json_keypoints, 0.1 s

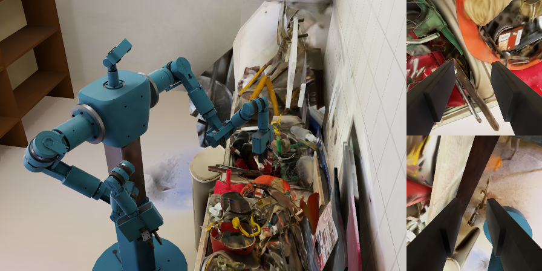R 435 -309 188, 40 19 -90, -59 -70 -41, 25. L 519 404 156, 10 -1 -100, 1 -100 1, 37. Base. Head 21 48. Camera 1146 -1067 1366, -45 69 -56, 83 55 0
{"right": {"points": [387.4, -331.5, 296.0, 448.8, -293.3, 197.6, 421.9, -325.0, 179.0]}, "left": {"points": [507.3, 406.1, 275.4, 519.1, 376.0, 156.4, 518.8, 432.8, 155.6]}, "base": [0.0, 0.0, 0.000], "head": [0.359, 0.831]}

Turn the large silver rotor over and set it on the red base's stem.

{"right": {"points": [400.1, -293.7, 313.5, 468.0, -247.1, 223.3, 442.5, -277.2, 200.2]}, "left": {"points": [524.8, 402.9, 279.3, 541.4, 374.1, 160.6, 541.0, 429.9, 160.2]}, "base": [-0.1, 0.1, 0.001], "head": [0.357, 0.830]}
